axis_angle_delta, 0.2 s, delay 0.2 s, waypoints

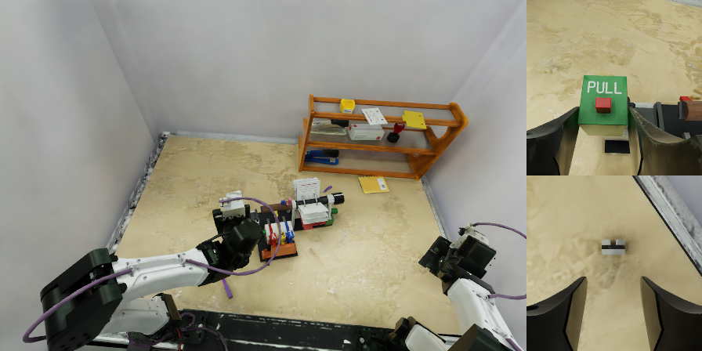R 223 -458 58, 57 -42 -71, -59 -81 0, 55. L 294 166 136, 94 25 -25, 27 -96 3, 47. Camera -83 53 819, 62 4 -79, 8 -100 2

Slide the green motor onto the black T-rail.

right position: 0.0 0.1 0.0; rotation: 0.92 0.40 0.06 0.4
left position: 0.2 -1.0 0.2; rotation: -1.00 0.03 -0.05 0.5; gripper: 3.4
